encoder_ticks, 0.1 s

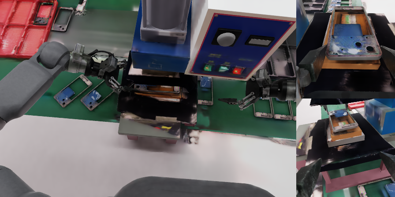R joints -26 20 -5 93 54 -9 -68, 466 -173 203, 14 92 -38, 99 -15 0, 87. L joints -7 -30 47 -83 -60 -2 67, 482 116 174, -1 -93 -36, -100 1 0, 77. Camera 91 43 878, 42 4 -91, 10 -100 0
1749,2270,1996,3101,2660,1942,1278,87,1967,1701,2579,1099,1364,2027,2811,77

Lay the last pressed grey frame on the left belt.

1749,2270,1996,3101,2660,1942,1278,88,1955,1716,2571,1102,1354,2034,2834,63
